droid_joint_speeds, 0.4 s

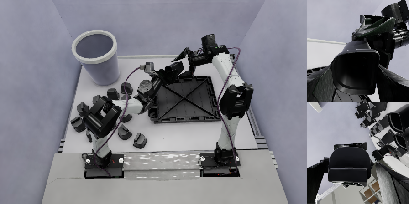R joints 8 118 117 -59 -58 58, 418 -82 278, 13 86 -49, -49 -37 -79, 86. L joints -43 105 57 63 -9 -37, 402 -56 278, 81 -54 24, -55 -56 62, 60. Camera -169 45 960, 49 0 -87, -2 -100 -1

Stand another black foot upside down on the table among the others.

[0.00, 0.00, 0.01, 0.01, 0.01, 0.00, 0.05, 0.01, 0.00, 0.00, 0.01, 0.03, 0.00, 0.77]
